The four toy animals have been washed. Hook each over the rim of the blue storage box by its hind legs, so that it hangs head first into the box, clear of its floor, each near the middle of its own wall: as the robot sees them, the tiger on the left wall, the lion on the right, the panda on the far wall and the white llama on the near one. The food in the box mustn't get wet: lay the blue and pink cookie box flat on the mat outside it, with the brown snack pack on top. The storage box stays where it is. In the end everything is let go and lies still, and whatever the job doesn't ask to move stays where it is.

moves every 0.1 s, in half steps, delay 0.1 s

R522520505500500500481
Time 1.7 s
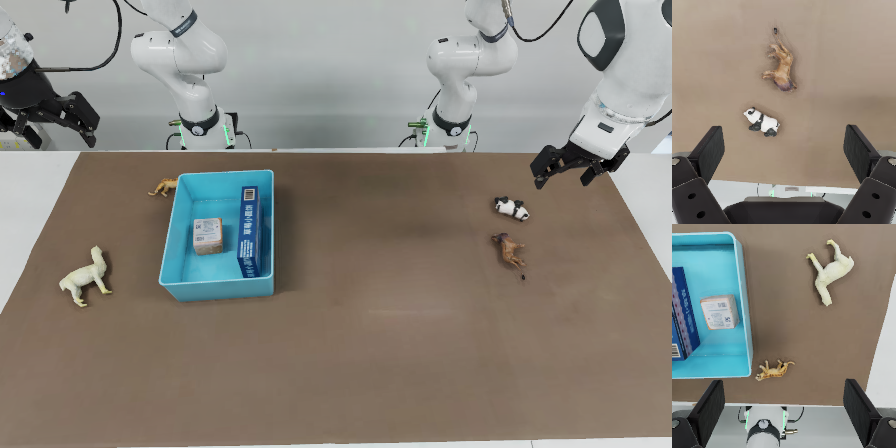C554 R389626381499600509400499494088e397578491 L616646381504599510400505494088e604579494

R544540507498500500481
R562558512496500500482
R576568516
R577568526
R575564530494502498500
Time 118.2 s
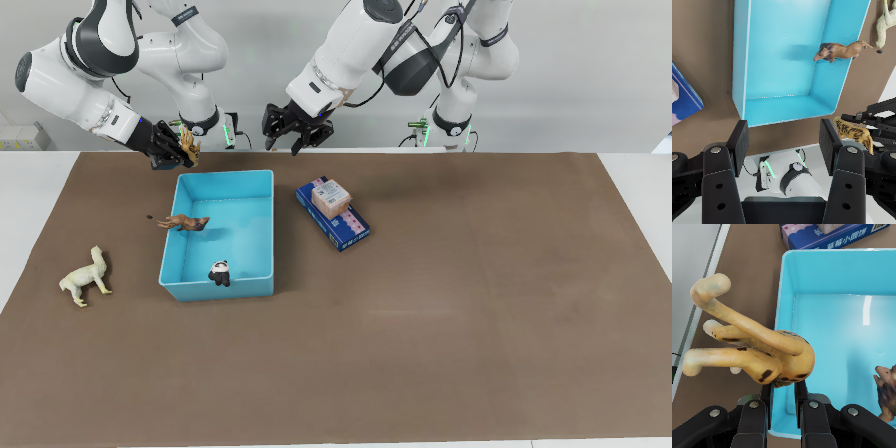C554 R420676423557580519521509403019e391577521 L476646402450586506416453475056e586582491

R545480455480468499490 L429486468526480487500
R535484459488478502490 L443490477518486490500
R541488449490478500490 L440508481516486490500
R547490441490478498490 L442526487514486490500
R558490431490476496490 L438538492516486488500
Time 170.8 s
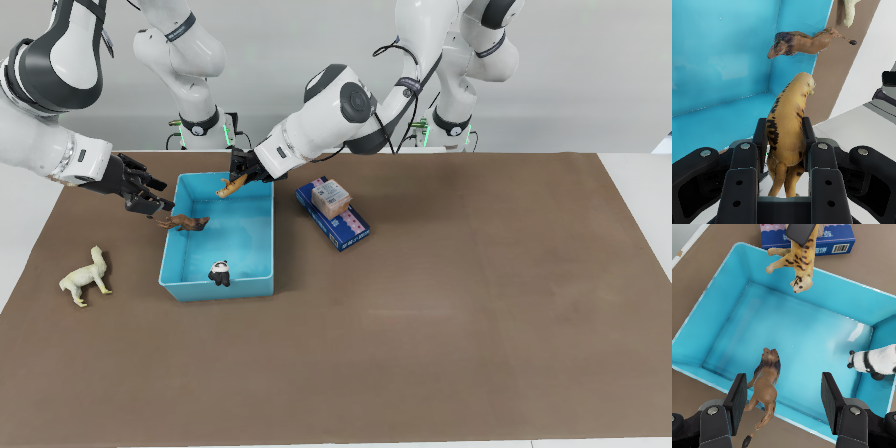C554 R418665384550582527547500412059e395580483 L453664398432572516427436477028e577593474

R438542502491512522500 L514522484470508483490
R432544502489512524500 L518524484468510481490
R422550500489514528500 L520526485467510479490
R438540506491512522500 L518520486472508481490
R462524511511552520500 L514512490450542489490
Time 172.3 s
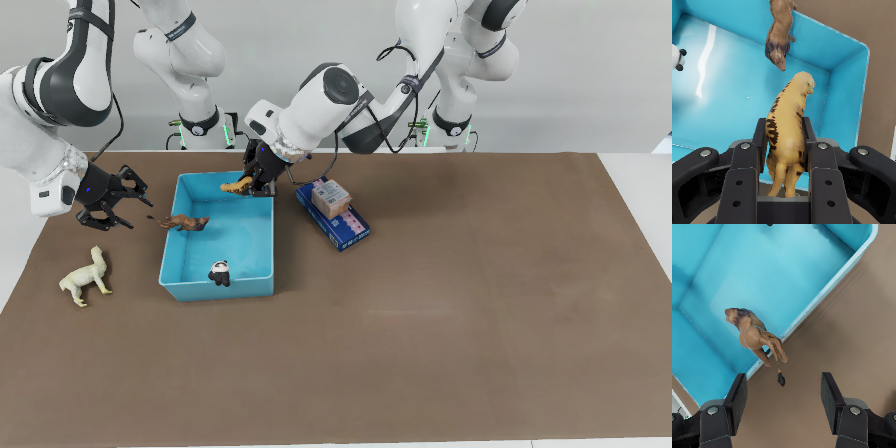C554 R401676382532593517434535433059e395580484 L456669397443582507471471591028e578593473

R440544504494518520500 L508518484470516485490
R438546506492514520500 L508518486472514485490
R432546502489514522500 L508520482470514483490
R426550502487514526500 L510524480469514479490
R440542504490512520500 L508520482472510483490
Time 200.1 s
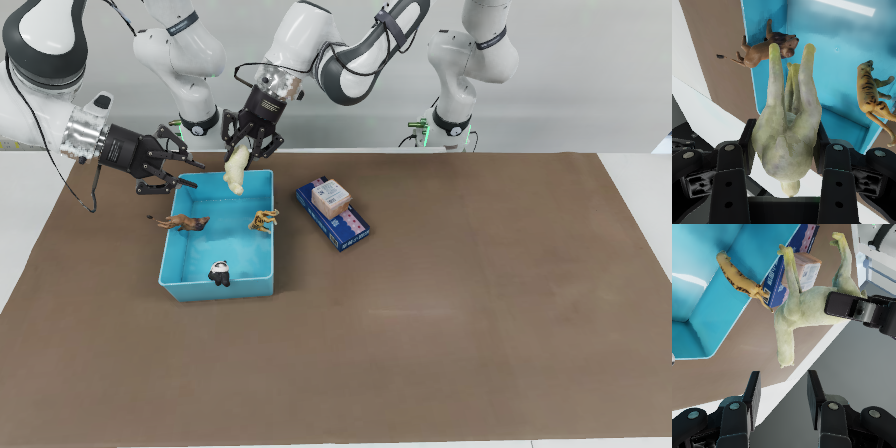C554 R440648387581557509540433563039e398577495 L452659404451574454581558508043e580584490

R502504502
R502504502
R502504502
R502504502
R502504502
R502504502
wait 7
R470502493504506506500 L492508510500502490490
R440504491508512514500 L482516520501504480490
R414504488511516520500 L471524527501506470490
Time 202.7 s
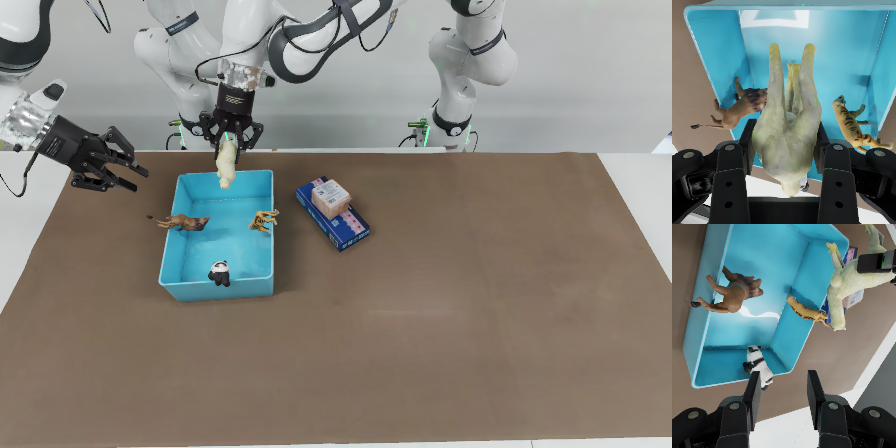C554 R409651385566575503568439541039e395576497 L443668417476590463596526502043e568591485

R440502481508514514500 L476516499497504480490
R444502481506514512500 L480514497494504482490
R450502481506512510500 L482510498494504484490
R456502481506510510500 L486508496494502486490
R462502483506508508500 L488504494494502488490
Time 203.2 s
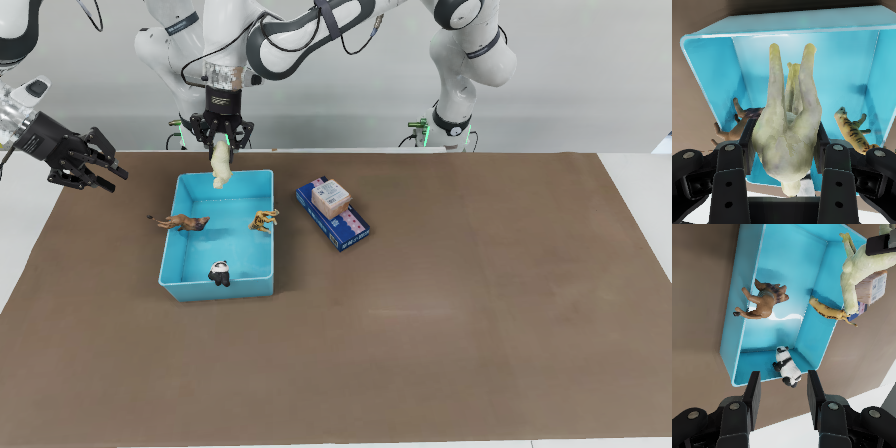C554 R399652384560580500576444533039e395576497 L439672420484593466599516499043e562596482

R466502481504508506500 L490502492492502488490
R468502481504506506500 L492502492492502490490
R466504481504506506500 L492502492492500490490
R466504481504506506500 L494504492492500490490
R472504481504506504500 L496502490492500492490
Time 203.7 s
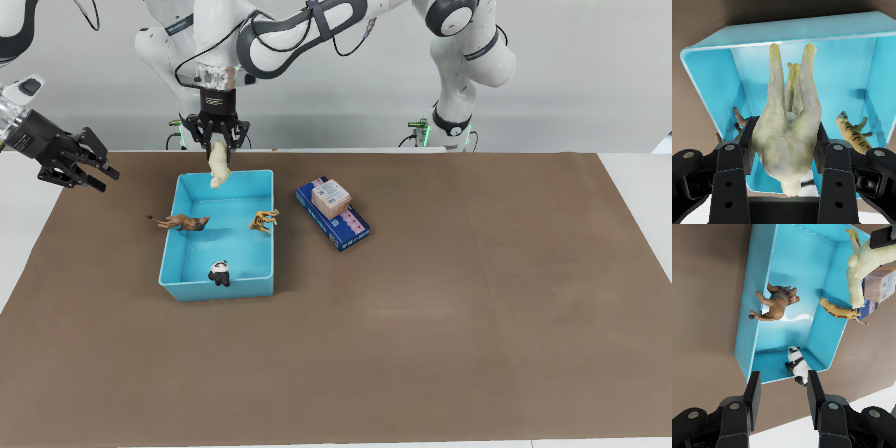C554 R395652384557582499578446530039e395576497 L438673421488594467599512497043e559599481

R478504481504504504500 L496500488492500494490
R482504482 L498498486490500494490
R484504482 L500496486490500494490
R486504482 L502496488490498494490
R486504482 L502496488490498496490
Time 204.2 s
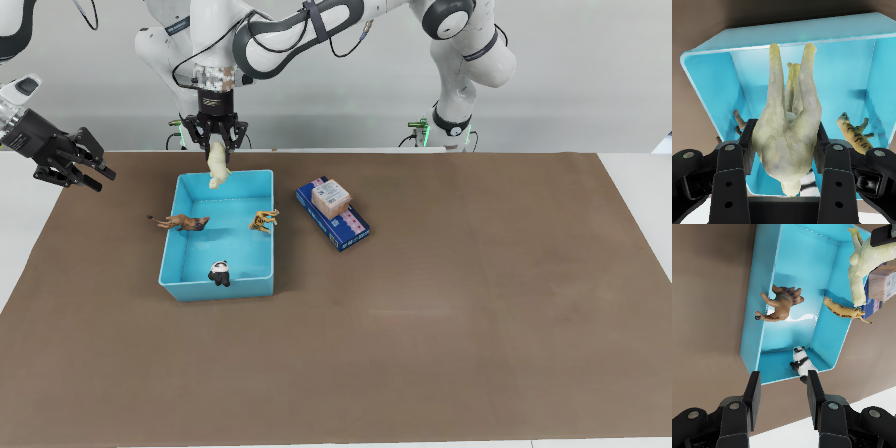C554 R393651384556583499580447528039e394577497 L437673421489594468599510496043e557600481

R488504484 L500498490492498496490
R494504488 L500500494494496498490
R498502494 L500500496
hold
R502496504
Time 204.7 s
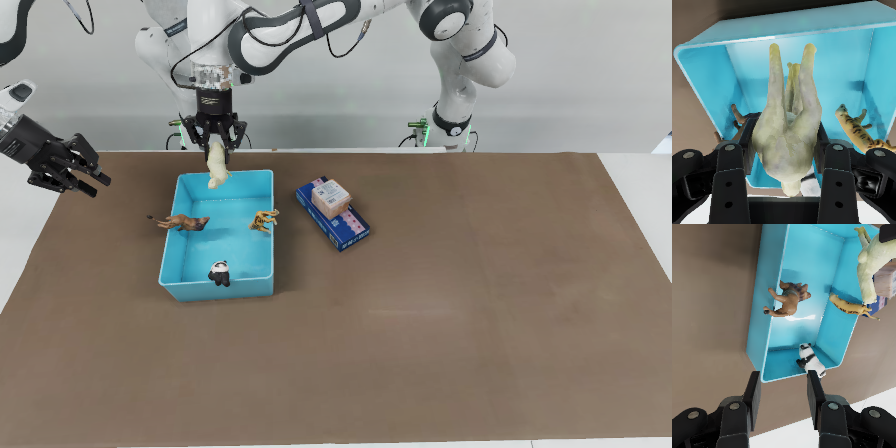C554 R391653381555583499581447527039e393577494 L437673420491593464600508496043e556601481

R504496506
R502496508
R502496508
R502496506
R502496506
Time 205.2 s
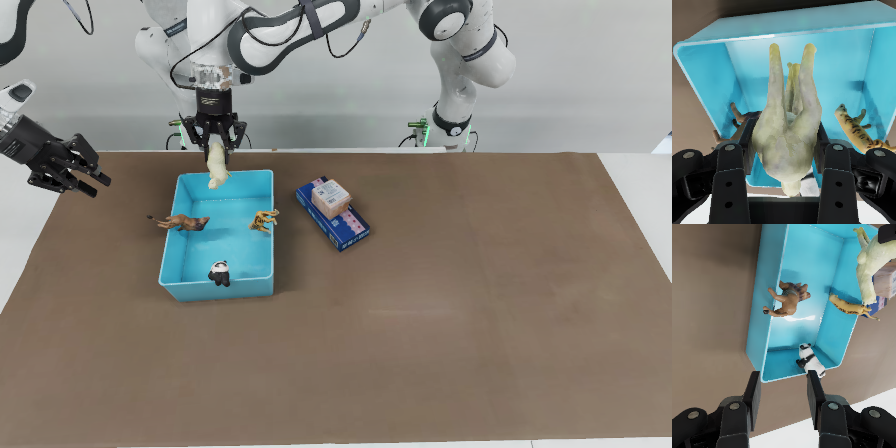C554 R392652381555583499580447527039e393577494 L437673420492593464600508497043e556601481

R502498504
R502498504
R502498504
R502498504
hold
hold
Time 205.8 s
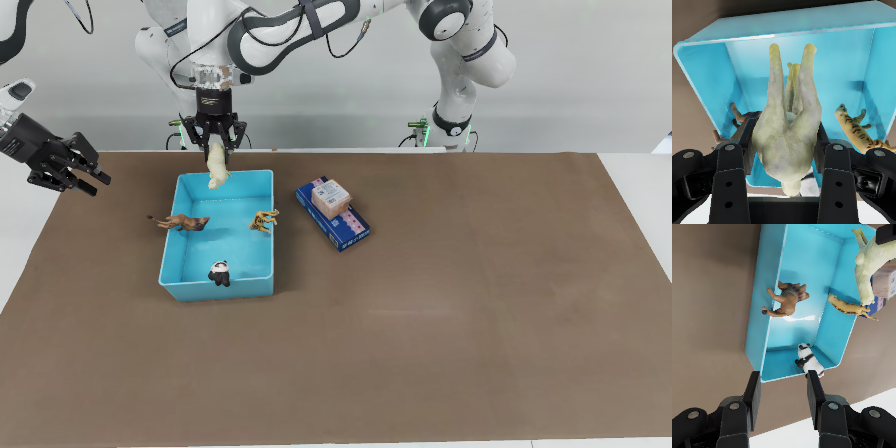C554 R392652381555583499580447527039e393577494 L437673420492593464600508497043e556601481

R500504502
R500504502
R500504502
R500504502
hold
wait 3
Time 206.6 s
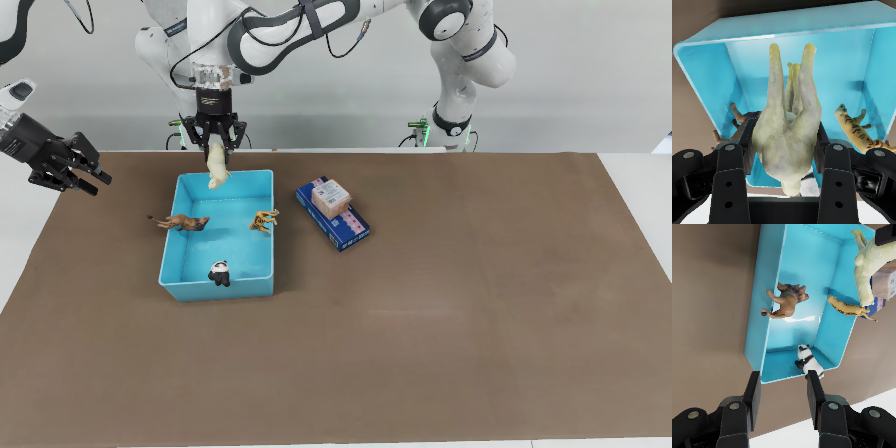C554 R392652382555583500580447527039e394577494 L437673420492593464600508497043e556601481

hold
L502530504504498502490
L504558506506494502490
L504564506506494502490
L500564504506498504490
L494556502504500504490
L494552500504500504490
L496548500504500504490
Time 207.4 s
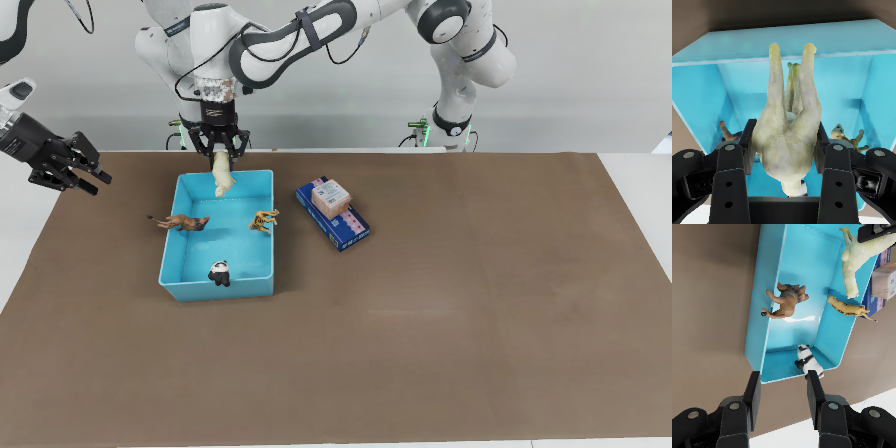C554 R392652382555583500580447527039e394577494 L438681421494594466600507500043e555602480

L494542498508502504490
L494536494514502504490
L494532492518502502490
L492530494524502503490
L488526498528504505490
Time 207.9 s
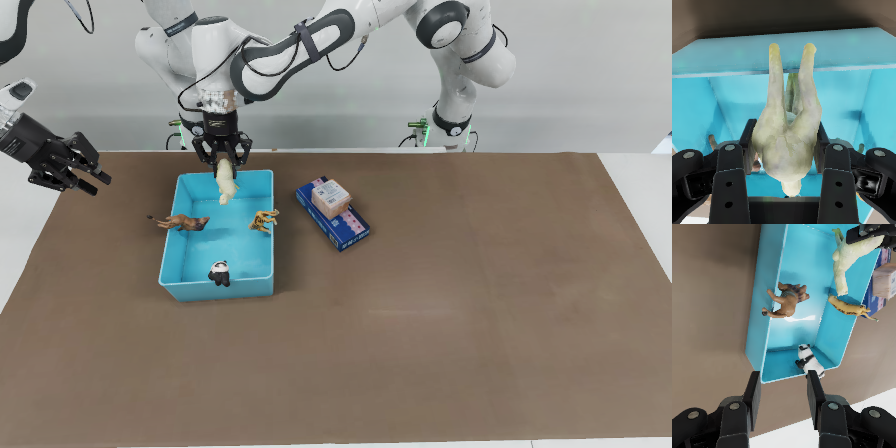C554 R392652381555583499581447527039e394577494 L439688421495595469600506501043e555604478

L488522500528506505490
L488520500528506505490
L488518500528504505490
L488516502528504505490
L488516502528504505490
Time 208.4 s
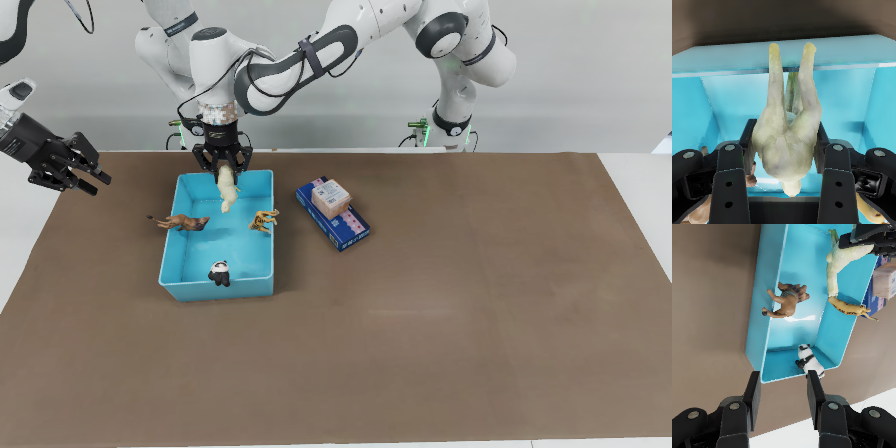C554 R392652381555583499581447527039e394577494 L439691419495598479600506502043e554608474

L488518500528506505490
L488520498528506505490
L488518498524504505490
L488516498518504506490
L486512500514504506490
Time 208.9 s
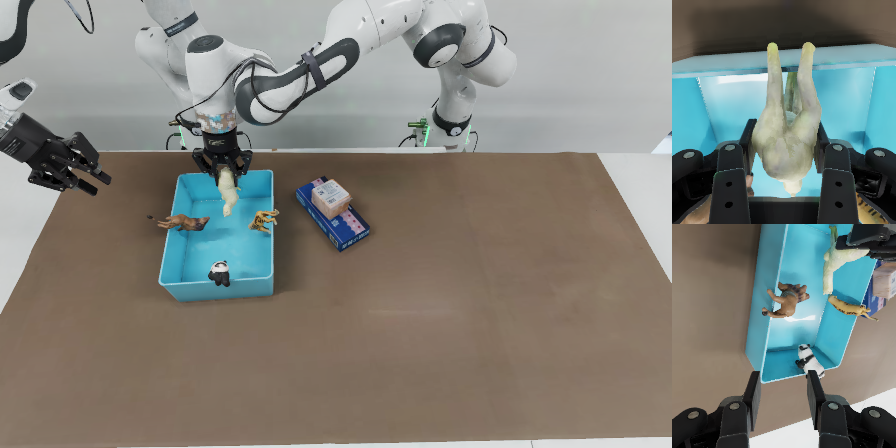C554 R392652381555583499581447527039e394577494 L439692419495599488600505502042e553611472

L486512500512504506490
L486512500512504506490
L486512500512504506490
L488510500510502506490
L490510500508502504490
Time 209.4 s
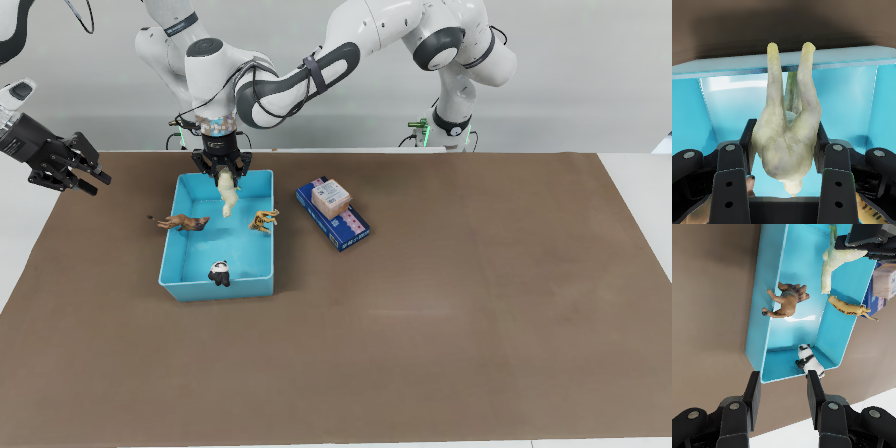C554 R392652381555583499581447527039e394577494 L439692419494599491600506501042e553612471

L490510500504500504490
L490510500
L490510500
L490510500
L490510500504500504520
L490510500504500504520
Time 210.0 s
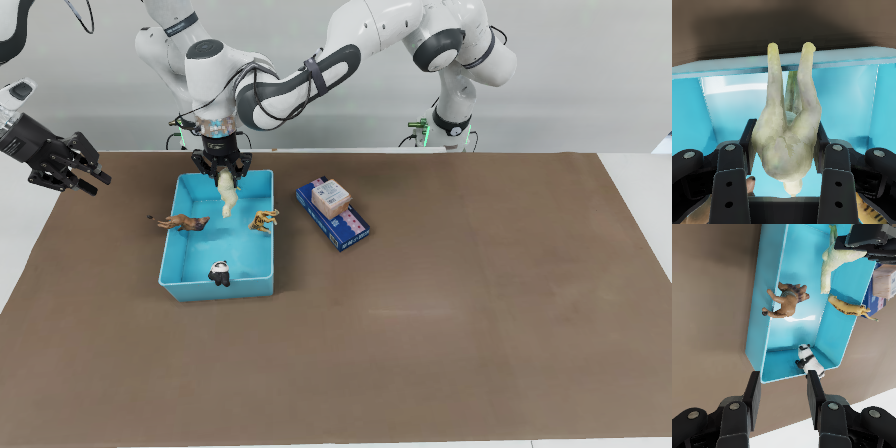C554 R392652381555583499580447527039e394577494 L439692419493599492600507501042e553612470

L490510500504500504520
L490508502502500504514
L492502504
L498494504
L502490504
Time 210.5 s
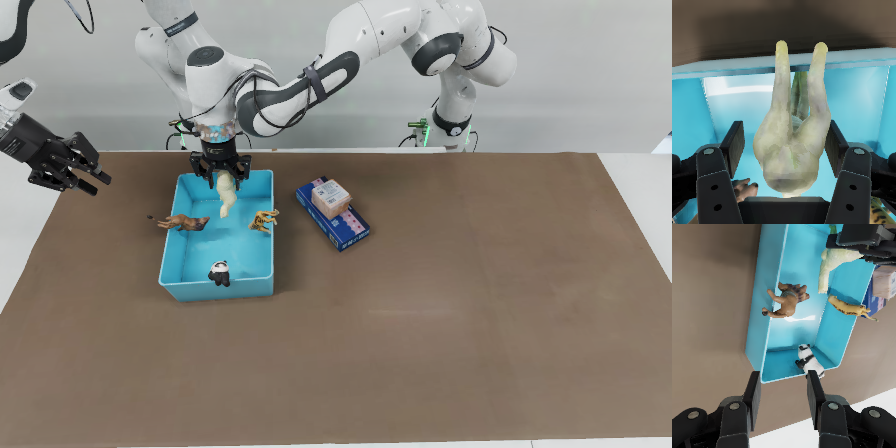C554 R392652381555583499580447527039e394577494 L437695418492599494600508501062e552614469

L504490502
L506492502
L508494502
L508496502
L508496502
